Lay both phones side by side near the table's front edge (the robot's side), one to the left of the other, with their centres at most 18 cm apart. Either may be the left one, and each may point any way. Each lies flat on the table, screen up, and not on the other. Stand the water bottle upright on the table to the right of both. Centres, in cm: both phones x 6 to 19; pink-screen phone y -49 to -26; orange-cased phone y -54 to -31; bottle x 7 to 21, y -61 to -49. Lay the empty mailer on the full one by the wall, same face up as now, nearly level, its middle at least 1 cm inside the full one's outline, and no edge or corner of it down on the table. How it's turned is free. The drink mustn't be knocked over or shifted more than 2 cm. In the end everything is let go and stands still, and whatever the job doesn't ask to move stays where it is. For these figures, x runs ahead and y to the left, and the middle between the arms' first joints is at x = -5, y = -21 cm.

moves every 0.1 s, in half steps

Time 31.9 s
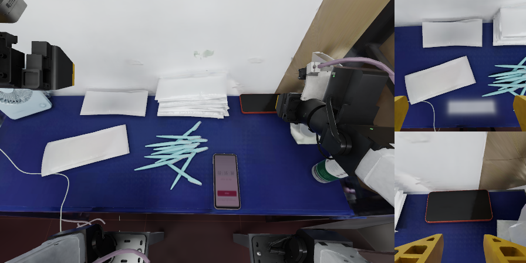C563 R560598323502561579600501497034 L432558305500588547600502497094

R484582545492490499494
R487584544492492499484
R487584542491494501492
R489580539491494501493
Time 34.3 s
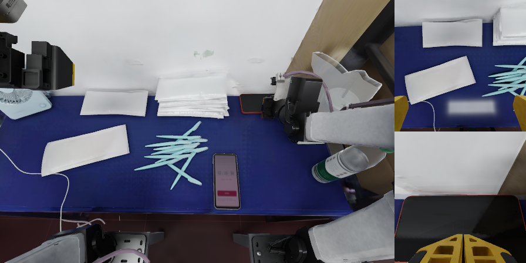C563 R559626343499564577600501501000 L432558305500588547600502497094

R499500502
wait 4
R506500500498510499500
R514500502497518501500
R527500502493532501500
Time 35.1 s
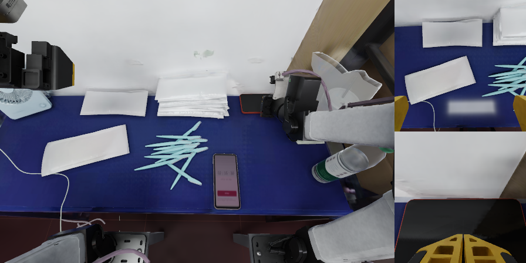C563 R558625344500564577600501499000 L432558305500588547600502497094

R541506499490546504500
R548506498490556504500
R553504497490560504500
R555502496490562504500
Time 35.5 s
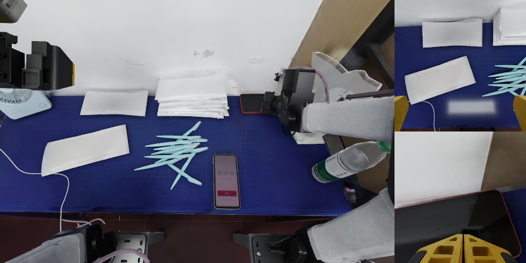C563 R563626344514570570598502478000 L432558305500588547600502497094

R556500499491562505500
R556498499494564504500
R555500496494564504500
R555498496495564502500
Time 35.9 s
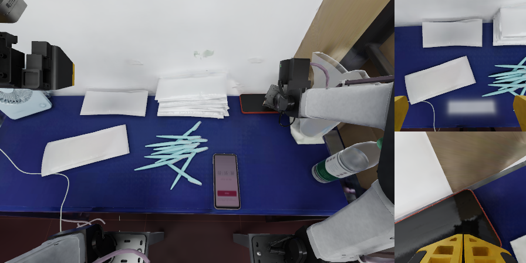C563 R569626345530575559588502453000 L432558305500588547600502497094

R555498496495564502500
R555496496496564500500
R553494496497564501500
R557500497498562499500
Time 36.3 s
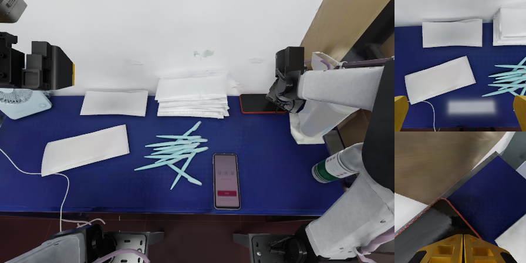C563 R574627345542580543572499431000 L432558305500588547600502497094

R561506499498560499500
R559520498501546498500
R557530497504532495500
R546536493502520494500
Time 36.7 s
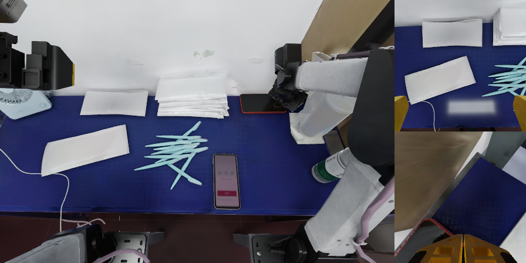C563 R579630347547581535560500420000 L432558305500588547600502497094

R535536493500514494500
R526536489498512495500
R524540484496512494500
R525530482496510494500
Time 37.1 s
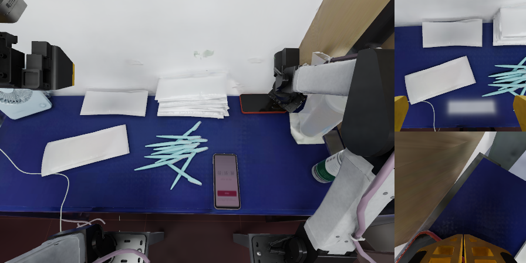C563 R581634349549579536558502419000 L432558305500588547600502497094

R522524478495510496500
R515524474493508497500
R510524470493508497500
R502524464493508497500
R497524458493508497500
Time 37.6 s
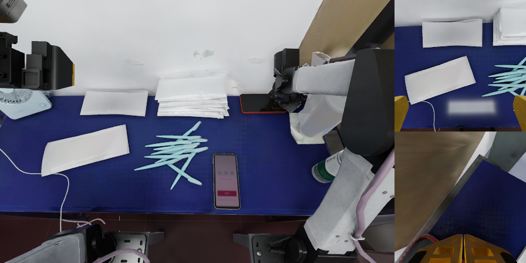C563 R581634349550579537557502418000 L432558305500588547600502497094

R491524453493508497500
R481524449491506496500
R476524447490504498500
R472524446489504500500
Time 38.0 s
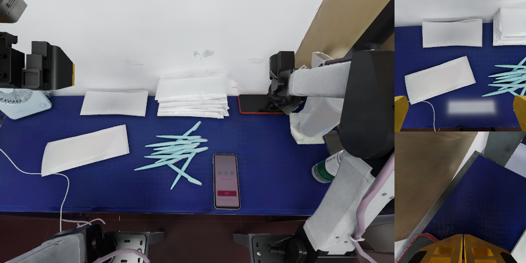C563 R579634347552577537555502417000 L432558305500588547600502497094

R472524446488504502500
R472524446488502502500
R472524446490502503500
R470524445488502502500
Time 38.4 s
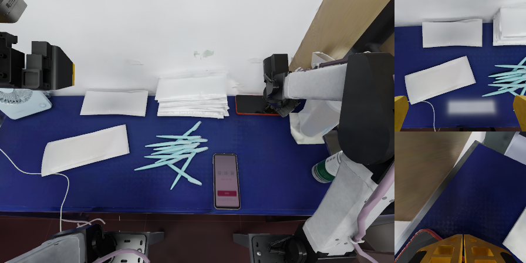C563 R575634345553576537555503417000 L432558305500588547600502497094

R470524445488502502500
R472524446488502502500
R480524449488502504500
R488524454488502504500
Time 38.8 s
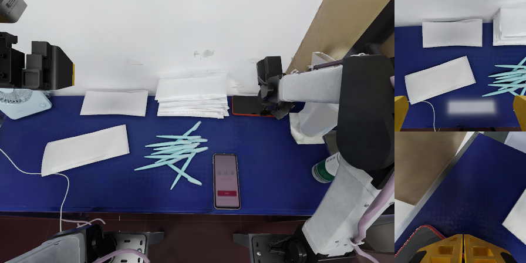C563 R572634343553576537555503417000 L432558305500588547600502497094

R495520459488502504500
R497514460488502504500
R500502463488502504500
R501492466488502502500
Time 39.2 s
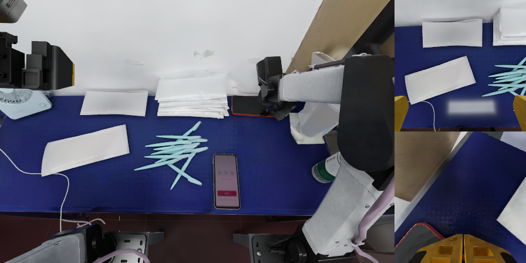C563 R572634341553578535555500416000 L432558305500588547600502497094

R502474475493502501500
R504456484
R500434494502496501500
R497414503509490499500
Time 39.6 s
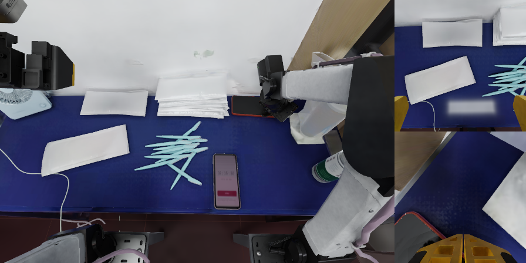C563 R571631338551580531556496417000 L432558305500588547600502497094

R486424507514478497500
R478448506514466493500
R470480494508458490500
R468504477500452489500
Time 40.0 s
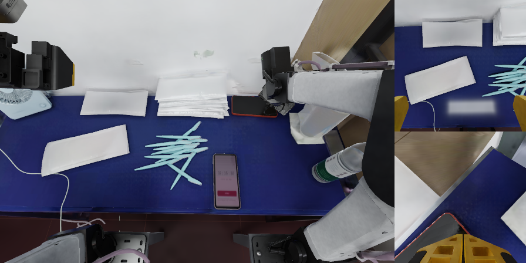C563 R567623342545575548569505428000 L432558305500588547600502497094

R470508477498452488500
R469502481501450487500
R465500484503450488500
R464502481501450487500
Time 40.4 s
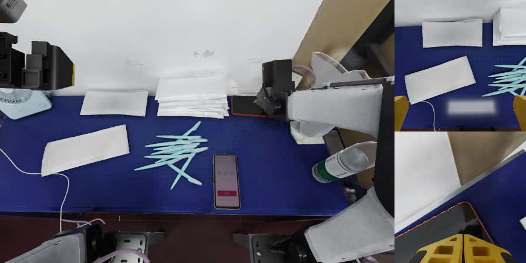C563 R562624343535571560583506445000 L432558305500588547600502497094

R464504481501450487500
R464504483503448488500
R474502483499462491500
R477504482499466491500
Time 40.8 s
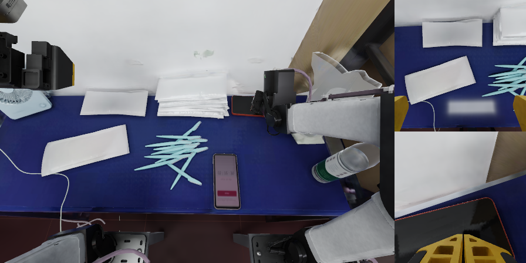C563 R556625343521568570595503469000 L432558305500588547600502497094

R478500485503468493500
R481500484504470495500
R488500482501478496500
R491498484501480496500
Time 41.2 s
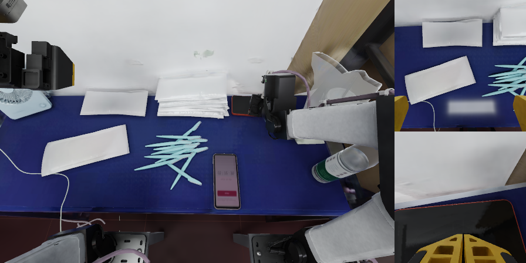C563 R552626343511566574599502483000 L432558305500588547600502497094

R491498486502480494500
R489498485504478495500
R489500485504478495500
R496500483501484496500
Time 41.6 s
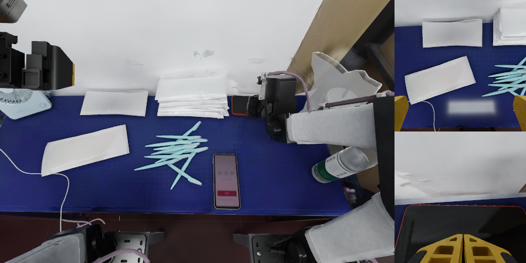C563 R549626343504564577600501494000 L432558305500588547600502497094

R502502484499492497500
R509500484
R513500484
R513500484
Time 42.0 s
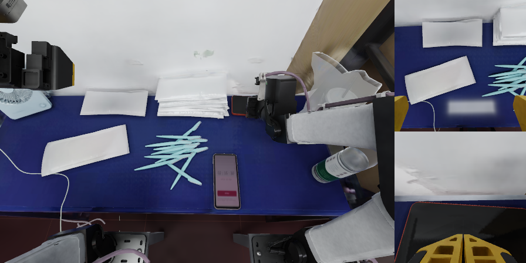C563 R548626343502564577600500498000 L432558305500588547600502497094

R515500484
R511498489
R507496494
R503498497
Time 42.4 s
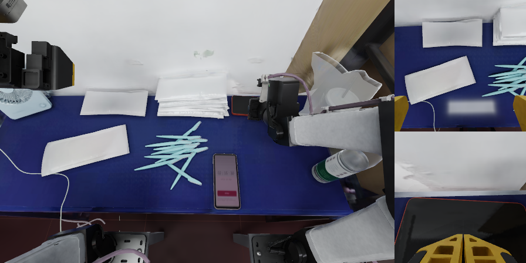C563 R549626341502564577600500497000 L432558305500588547600502497094

R503498497
hold
hold
hold
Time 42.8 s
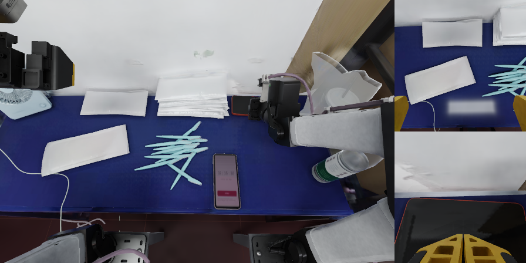C563 R549625341502564577600500497000 L432558305500588547600502497094

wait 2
R511504511502504501500
R521506523504508500500
R537512543506512500500
R547522555507516499500
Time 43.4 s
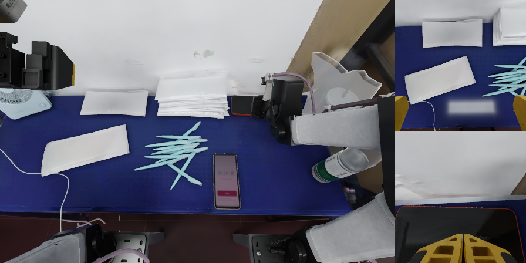C563 R553626344505562579600500493000 L432558305500588547600502497094

R554522569509520499500
R556516574510520497500
R551522566510520497500
R544528557509518499500
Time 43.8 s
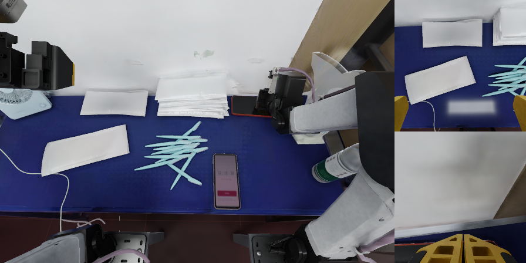C563 R560628353512557581599500486000 L432558305500588547600502497094

R527538539504514500500
R517544526500510500500
R511544520500508500500
R508542518500506500500
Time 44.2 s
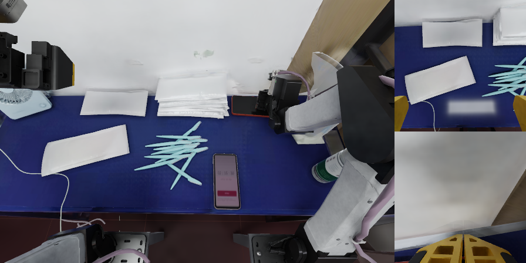C563 R563633357515555582598500482000 L432558305500588547600502497094

R507532514
R508530507497506501500
R508530497493506501500
R508530490488506502500
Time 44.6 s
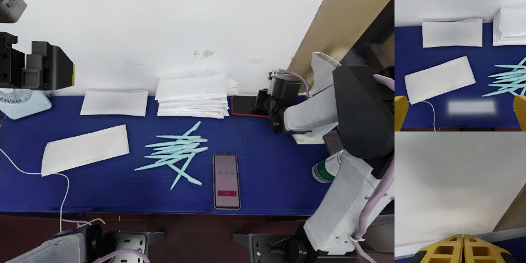C563 R563633358515554583598500482000 L432558305500588547600502497094

R510530476483506504500
R512530466479506504500
R513528458476508506500
R511530451475508507500
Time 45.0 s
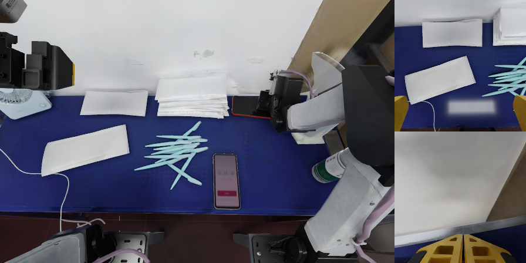C563 R564634356516559579598499481000 L432558305500588547600502497094

R510530448475510507500
R508530447475510507500
R508530447477512508500
R509530445475512507500
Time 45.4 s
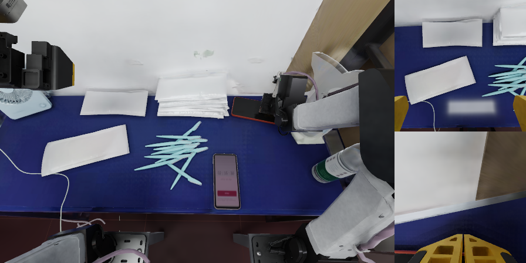C563 R565634349516567572597500478000 L432558305500588547600502497094

R510532444475514507500
R510532444476514506500
R509524450479514504500
R509518456479514504500
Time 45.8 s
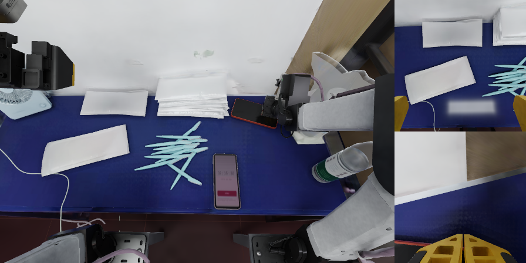C563 R566633343517573566596501474000 L432558305500588547600502497094

R508508469484510502500
R507496483488508502500
R505470493494508500500
R504444501496506499500
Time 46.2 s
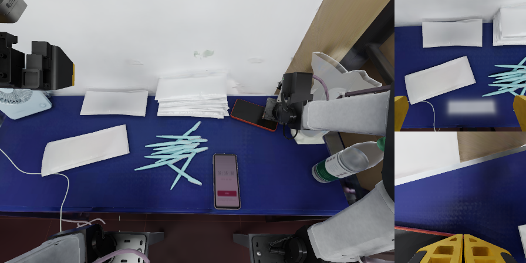C563 R566633339517578560596500472000 L432558305500588547600502497094

R478442502510508496500
R452442507525510493500
R437464492525512493500
R456492480512512496500
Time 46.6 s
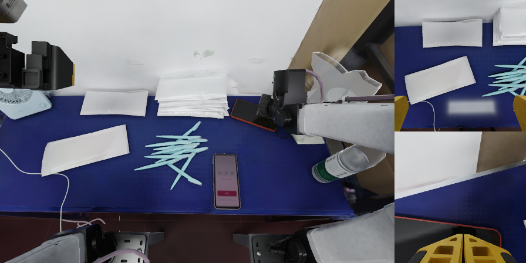C563 R558625337520573565596500471000 L432558305500588547600502497094

R471502480510516496500
R476496486513516494500
R467494487513512494500
R473494487510512496500
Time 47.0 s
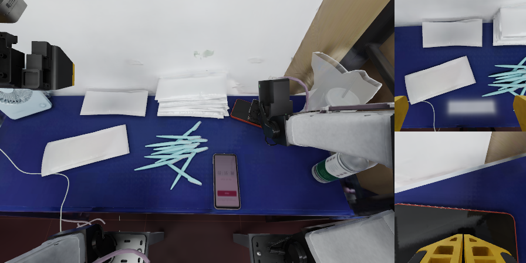C563 R553626334523570568595499468000 L432558305500588547600502497094

R480494490510512496500
R483494493510510497500
R485494494510510497500
R485494494508510497500
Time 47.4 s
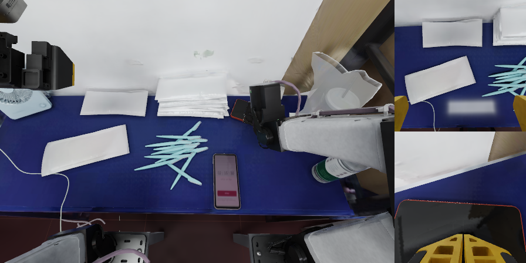C563 R550626333526567569594499466000 L432558305500588547600502497094

R483496493508508497500
R485496494508508497500
R491498494505508498500
R495498496505506498500
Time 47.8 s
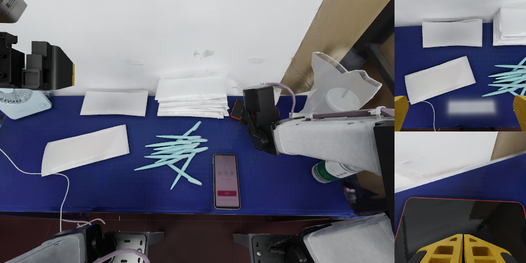C563 R548626332528565571593499464000 L432558305500588547600502497094

R498498499504506500500
hold
R496498499
R496498499
